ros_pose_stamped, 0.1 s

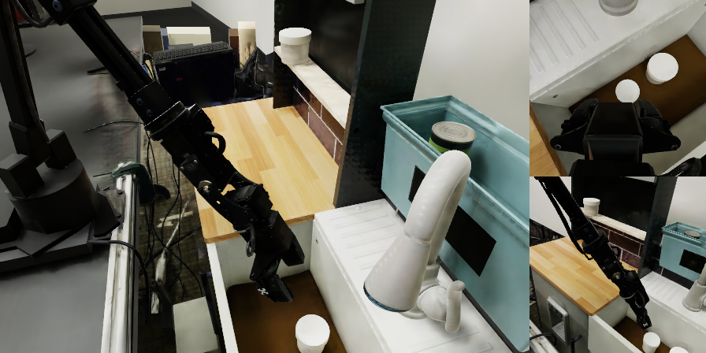R 284 -188 -12, 43 -26 -86, -55 -84 -1, 47. Camera 198 -449 360, 19 77 -61, 96 -26 -4
pose: {position: {x: 0.2842, y: -0.1885, z: -0.0118}, orientation: {x: 0.925, y: -0.277, z: 0.251, w: 0.067}}
gripper: {position: 0.0467}

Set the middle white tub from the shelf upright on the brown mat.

pose: {position: {x: 0.2810, y: -0.1900, z: -0.0110}, orientation: {x: 0.923, y: -0.285, z: 0.250, w: 0.068}}
gripper: {position: 0.0480}
